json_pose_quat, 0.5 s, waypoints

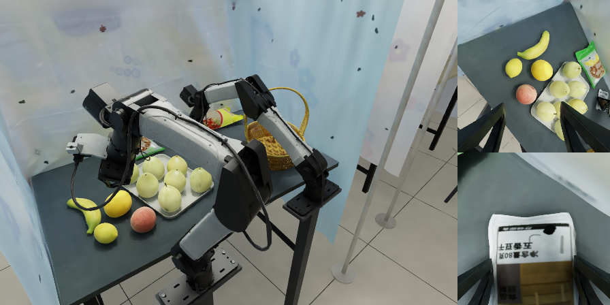R 590 -120 16, 42 25 -87, 53 -85 1, 89. L 231 299 260, 52 15 -84, 73 -59 35, 65. Camera -384 459 719, 62 -53 -58, -65 -76 -1
{"right": {"position": [0.590, -0.120, 0.016], "rotation": [0.063, -0.931, -0.267, -0.243], "gripper": 0.089}, "left": {"position": [0.231, 0.299, 0.260], "rotation": [0.058, 0.846, 0.452, 0.277], "gripper": 0.065}}

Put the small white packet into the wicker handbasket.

{"right": {"position": [0.575, -0.124, 0.047], "rotation": [0.071, -0.932, -0.280, -0.217], "gripper": 0.085}, "left": {"rotation": [0.057, 0.846, 0.452, 0.276], "gripper": 0.064}}
